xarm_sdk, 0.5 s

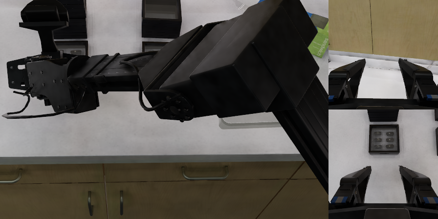R 497 36 89, 66 -9 -74, -11 -99 2, 57. L 292 313 488, 99 7 10, 7 -100 -2, 65. Camera 1 0 701, 53 -19 -83, -21 -97 9
right.set_servo_cartesian([496.9, 35.8, 89.0, 178.2, -41.9, -4.8])
right.set_gripper_position(749)
left.set_servo_cartesian([291.7, 312.6, 487.6, -8.9, -84.0, -167.1])
left.set_gripper_position(850)

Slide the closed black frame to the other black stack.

finish()
